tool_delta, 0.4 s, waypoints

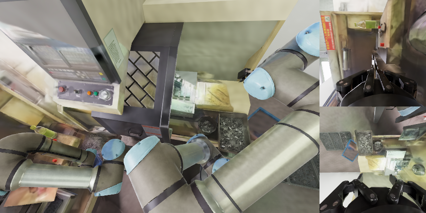R 371 459 420, 11 88 45, -97 0 25, 88. L -845 955 97, -99 1 13, 1 100 0, 4. Camera 997, -9 82 56, 99 11 0

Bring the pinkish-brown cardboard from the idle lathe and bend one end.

L499422486500500500496
